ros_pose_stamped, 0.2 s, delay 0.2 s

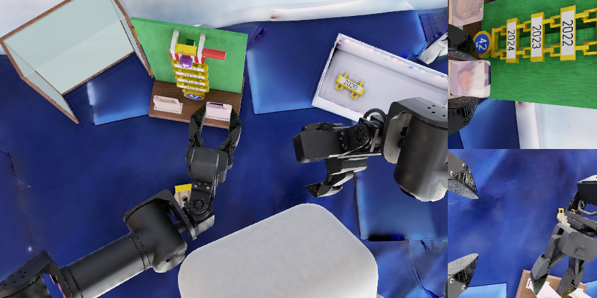R 280 -150 128, 0 38 -92, 100 0 0, 82. L 438 0 70, 90 -30 -31, -31 -95 0, 52. Camera 151 33 1132, 18 -3 -98, -15 -99 0
right_pose: {position: {x: 0.2804, y: -0.1505, z: 0.1276}, orientation: {x: -0.695, y: -0.692, z: -0.138, w: 0.137}}
right_gripper: {position: 0.0822}
left_pose: {position: {x: 0.4383, y: 0.0000, z: 0.0697}, orientation: {x: 0.800, y: -0.128, z: 0.578, w: 0.095}}
left_gripper: {position: 0.0517}

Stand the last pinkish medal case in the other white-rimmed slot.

right_gripper: {position: 0.0830}
left_pose: {position: {x: 0.4375, y: -0.0004, z: 0.0612}, orientation: {x: 0.800, y: -0.128, z: 0.578, w: 0.096}}
left_gripper: {position: 0.0405}
